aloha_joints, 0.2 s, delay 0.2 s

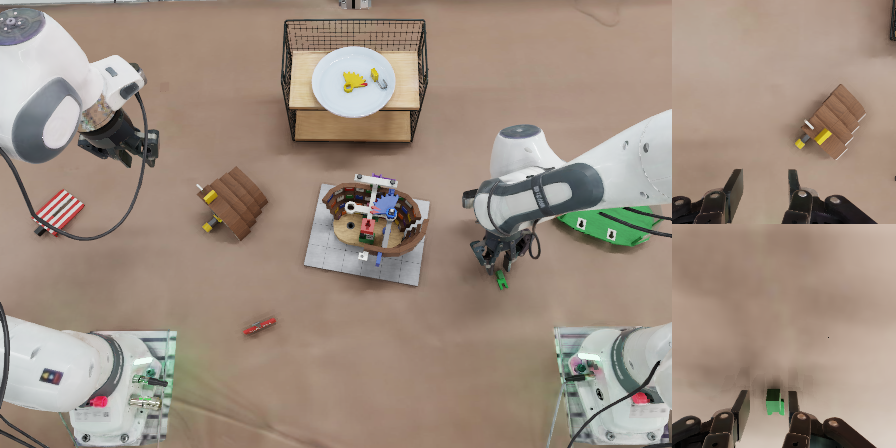R joints 37 11 0 -150 17 133 9, 205 -310 24, -49 -13 -86, 25 -97 0, 33. L joints -16 -30 -1 -149 -1 119 -16, 359 415 280, 0 1 -100, 1 -100 -1, 36. Camera -41 28 1065, 32 2 -95, -1 -100 -3
[-0.276, -0.531, -0.014, -2.595, -0.023, 2.075, -0.275, 0.44, 0.639, 0.198, 0.008, -2.616, 0.299, 2.326, 0.158, 0.40]

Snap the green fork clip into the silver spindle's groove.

[-0.276, -0.531, -0.014, -2.595, -0.023, 2.075, -0.275, 0.43, 0.645, 0.196, 0.013, -2.643, 0.303, 2.354, 0.152, 0.40]
